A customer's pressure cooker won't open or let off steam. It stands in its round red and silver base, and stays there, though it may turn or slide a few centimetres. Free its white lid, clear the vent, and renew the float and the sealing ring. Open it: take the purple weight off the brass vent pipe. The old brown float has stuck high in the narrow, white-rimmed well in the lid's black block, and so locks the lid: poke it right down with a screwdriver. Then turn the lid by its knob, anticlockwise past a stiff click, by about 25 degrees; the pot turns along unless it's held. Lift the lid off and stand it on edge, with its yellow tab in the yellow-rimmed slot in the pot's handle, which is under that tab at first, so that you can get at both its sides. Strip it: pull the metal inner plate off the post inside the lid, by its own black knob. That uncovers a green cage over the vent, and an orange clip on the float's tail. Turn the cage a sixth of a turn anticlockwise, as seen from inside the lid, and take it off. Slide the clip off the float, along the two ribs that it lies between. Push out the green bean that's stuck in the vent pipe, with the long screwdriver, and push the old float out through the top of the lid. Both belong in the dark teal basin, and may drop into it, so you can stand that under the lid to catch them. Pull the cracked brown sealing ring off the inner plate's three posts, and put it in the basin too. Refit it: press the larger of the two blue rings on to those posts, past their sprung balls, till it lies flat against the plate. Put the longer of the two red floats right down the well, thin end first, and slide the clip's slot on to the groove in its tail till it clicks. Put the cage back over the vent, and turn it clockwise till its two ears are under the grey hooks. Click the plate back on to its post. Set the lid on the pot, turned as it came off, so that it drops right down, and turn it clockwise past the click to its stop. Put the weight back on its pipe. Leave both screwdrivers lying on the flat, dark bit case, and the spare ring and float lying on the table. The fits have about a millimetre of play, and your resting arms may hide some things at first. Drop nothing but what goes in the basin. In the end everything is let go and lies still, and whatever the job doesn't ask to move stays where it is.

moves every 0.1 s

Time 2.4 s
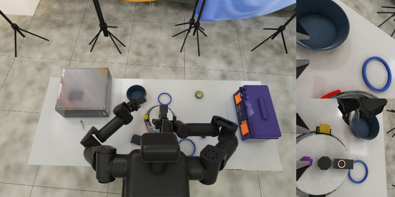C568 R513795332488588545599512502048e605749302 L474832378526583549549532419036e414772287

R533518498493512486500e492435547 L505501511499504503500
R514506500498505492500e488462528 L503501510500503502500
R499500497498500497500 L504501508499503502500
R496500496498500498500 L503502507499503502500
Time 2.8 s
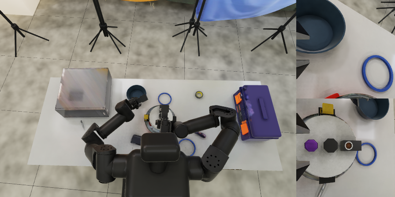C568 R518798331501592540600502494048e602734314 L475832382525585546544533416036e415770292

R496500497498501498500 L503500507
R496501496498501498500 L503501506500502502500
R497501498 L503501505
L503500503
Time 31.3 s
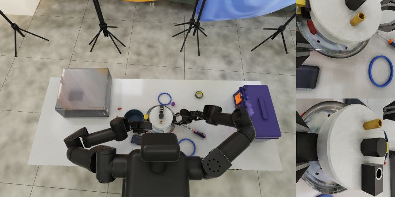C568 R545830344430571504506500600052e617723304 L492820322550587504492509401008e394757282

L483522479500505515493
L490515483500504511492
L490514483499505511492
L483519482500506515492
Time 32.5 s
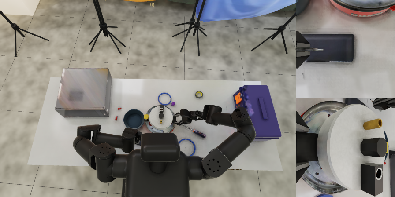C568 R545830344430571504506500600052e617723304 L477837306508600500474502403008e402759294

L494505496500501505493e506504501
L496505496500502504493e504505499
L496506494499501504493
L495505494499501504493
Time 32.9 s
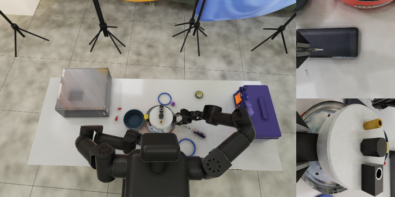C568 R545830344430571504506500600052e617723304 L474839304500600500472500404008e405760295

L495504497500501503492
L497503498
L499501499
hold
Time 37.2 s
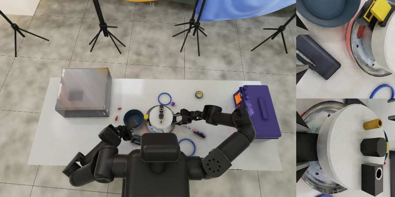C568 R545830344430571504506500600052e617723304 L471827313548587508547482414053e400768248

L515470521501483497500
L518466525501482499500
L518472523505487496500
L512487516504493497500
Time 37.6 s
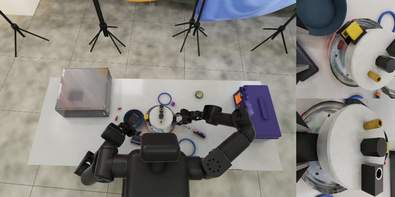C568 R545830344430571504506500600052e617723304 L477816321549585521563482425053e411776250

L507487508500494500500e475487535
L505491504496495505500e465480556
L510474516497488507500e481488572
L517463524497482508500e487488578
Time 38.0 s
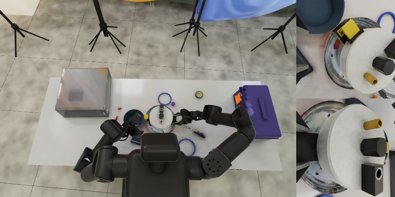C568 R545830344430571504506500600052e617723304 L481819323546586522567483428053e409776256

L523453532497477508500e490485584
L522449532497476507500e490482581
L522452535495472509500e499483581
L522459536492469511500e510487579
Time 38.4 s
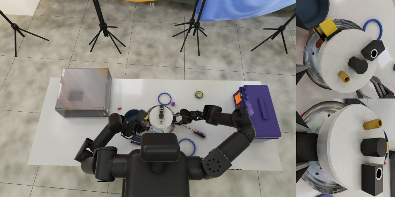C568 R545830344430571504506500600052e617723304 L491812329544584531574485434053e409775268

L516471531490471512500e514488570
L519483527489473514500e525492564
L526491524491477513500e521482567
L528496517495486508500e512476557
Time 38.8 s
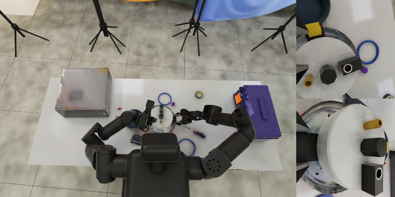C568 R545830344430571504506500600052e617723304 L501804340521592534594491467053e416769293

L526498516499490506500
L525498517500489505500
L523497516500491505500
L513499509500496503500
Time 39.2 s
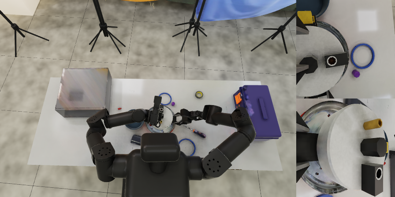C568 R545830344430571504506500600052e617723304 L510803345511593535598496481053e421757311

L510499508501497503500
L512500508500495502500e514480522
L513498508500495502500
L509499508500496503500
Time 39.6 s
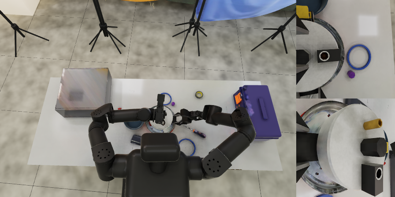C568 R545830344430571504506500600052e617723304 L514802348506594535599498489053e426751318

L508500505500497502500e511486513
L507499505
L506499505500498501500
L506500504500497501500
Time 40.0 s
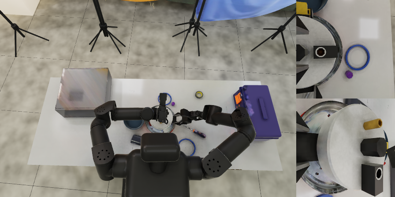C568 R545830344430571504506500600052e617723304 L517802350503594535600500493053e430747321

L506499504500497501500e510483512
L505500503e508479513
L502499504
hold
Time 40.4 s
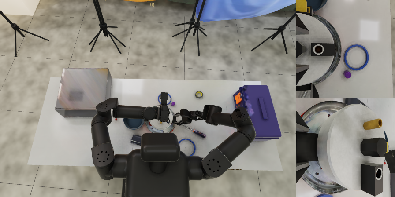C568 R545830344430571504506500600052e617723304 L518802351501594535600500495053e433743324

hold
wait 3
L500510501500500500495
L500518502500500500495
L499520501
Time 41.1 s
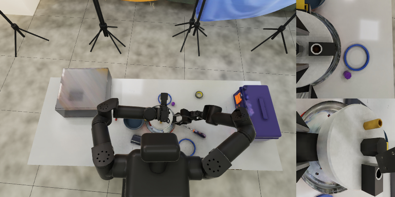C568 R545830344430571504506500600052e617723304 L519805352502594535600500495049e433743324

L499516500e503492505
L499513500e503488507
L498510502
L499507501
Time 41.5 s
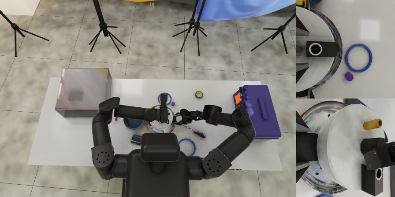C568 R545830344430571504506500600052e617723304 L519811352501594535600500495049e435741326

L500506500
L500507500e503492504
L500508499e503491505
L498506501
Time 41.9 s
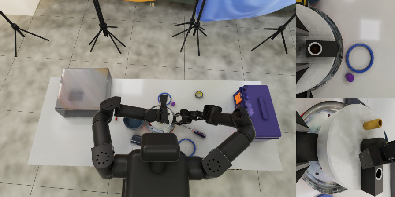C568 R545830344430571504506500600052e617723304 L519814352502594535600500495049e436739326

L499506500
L500503500499500500460
L500501500500501500460
L500500500500501500463
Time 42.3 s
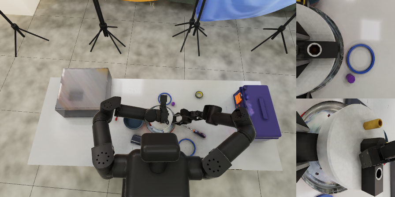C568 R545830344430571504506500600052e617723304 L518815352501594534600501495034e436739326

L501500500500500500467
L501500500500500500467
L500500500500500500467
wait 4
L499499500500494500490
L497499500500488500490
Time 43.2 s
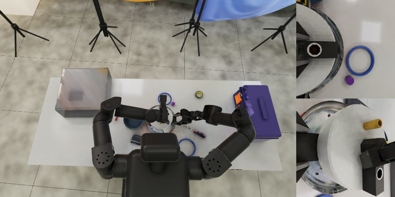C568 R545830344430571504506500600052e617723304 L518815352500594534600501498034e436740326

L497499499500486499490
L498499499500486499490
L498499498500486500490e510498502
L498499498500485500490e511495504
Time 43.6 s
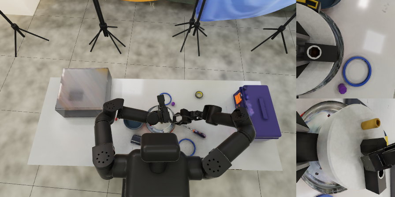C568 R545830344430571504506500600052e617723304 L517815352492594533598500522034e439743326

L497499499501486500490
L497500498500486500490
L498500498500486500490
L499500499500486499490e514494504
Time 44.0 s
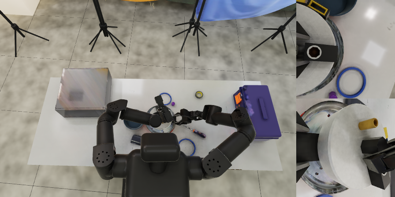C568 R545830344430571504506500600052e617723304 L515815351486594531590500543034e443744326

L500500499500492499490e509491505
hold
hold
hold
L500491500500501501490
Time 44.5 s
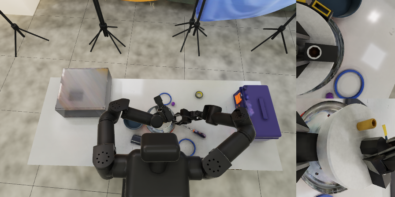C568 R545830344430571504506500600052e617723304 L515815351484594530589500546034e445741327

L500482500500502501490
L500470501501506498490
L499462502501510495490e481466510
L492471503502507489490e465470504
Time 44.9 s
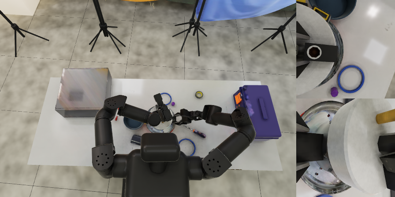C568 R545830344430571504506500600052e617723304 L515804350492595531592495538034e438734328

L485482505505504484490
L479492502503503482490
L480493500502504482490
L481492501503503481490
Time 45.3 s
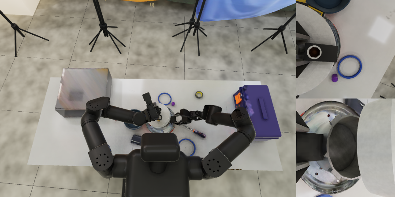C568 R545830344430571504506500600052e617723304 L507801351518592535590470532034e417732322

L482492501503503481490
L482492501503503482490
L482491501503502482490
L483491501503502481490
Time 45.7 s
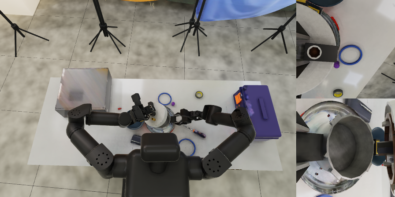C568 R545830344430571504506500600052e617723304 L500799352544582536580446526034e398732309

L484492501502503481490
L484492502502503482490
L484492504503502483490
L484492504503502482490
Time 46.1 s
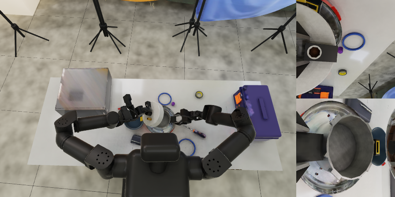C568 R545830344430571504506500600052e617723304 L495796351567566535563425520034e387729297

L485492503503502482490
L485493503503502483490
L487493503503503482490
L487493503503503482490
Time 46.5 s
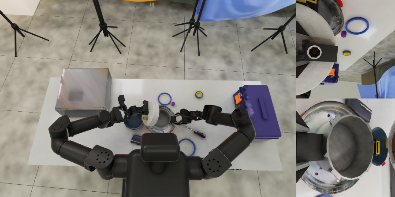C568 R545830344430571504506500600052e617723304 L490793352583544533542410515034e383729290

L487494503503502482490e498507491
L488495502502502482490e500509494
L490493502502503482490
L490493502503503482490
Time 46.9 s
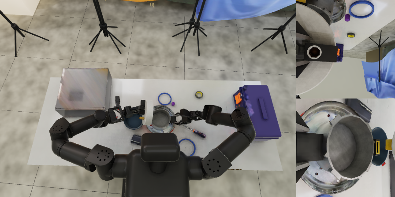C568 R545830344430571504506500600052e617723304 L486791352593520530517402511034e383731288

L492492502503503482490
L495496502501501490490
L498502502501500496490
L500503500
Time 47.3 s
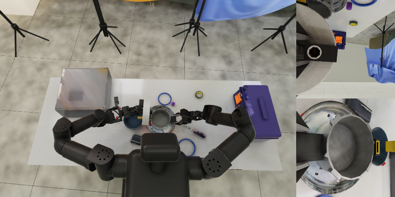C568 R545830344430571504506500600052e617723304 L483791352596507528505401509034e384734290

L501504500500501498490
L500503501500501497490
L500503501501500497490
L500503500
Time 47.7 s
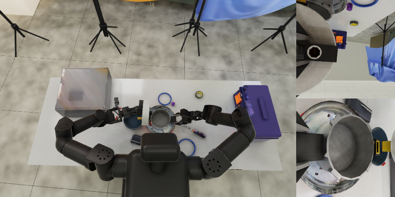C568 R545830344430571504506500600052e617723304 L483793352596506528503400509034e385736291

hold
L501497501
L501496502
L501496501
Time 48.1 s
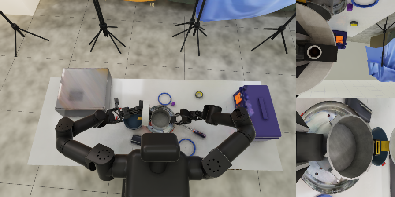C568 R545830344430571504506500600052e617723304 L483794352596505528503400509034e386736291

L501497501
L501497501
L501497501
L501497501
L502498502
L502500502
L501503502
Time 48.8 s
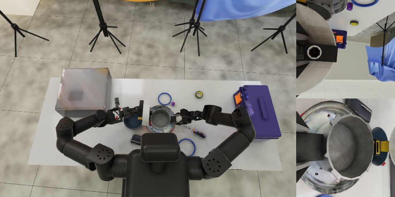C568 R545830344430571504506500600052e617723304 L484794353596505528502400509034e386736292

L500506501
L500507500
L500508500
L500508500
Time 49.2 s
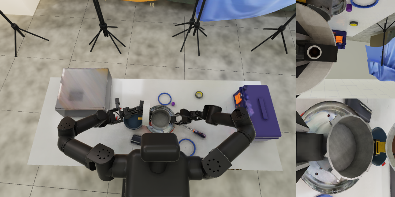C568 R545830344430571504506500600052e617723304 L484796353596504528502400509034e387738293

L500508500
L500509500
L499510500
L499510500
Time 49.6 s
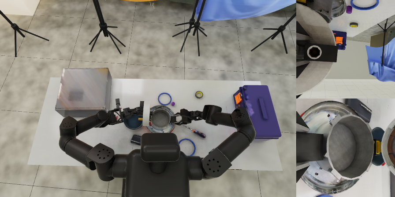C568 R545830344430571504506500600052e617723304 L484799353596504528502400508034e389739294

L499509500
L499509500
L499508500
L499506500
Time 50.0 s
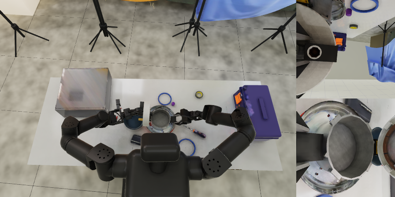C568 R545830344430571504506500600052e617723304 L484802353596504528502400509034e390741295

L499506500
L499507500
L499506500
L499503500
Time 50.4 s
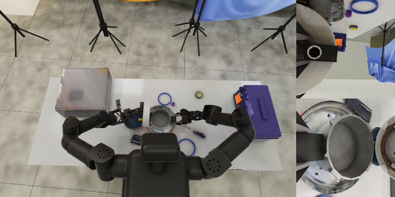C568 R545830344430571504506500600052e617723304 L484804353596504528501400509034e390742295

hold
hold
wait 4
R500500500500500500521
R500500500500500500521
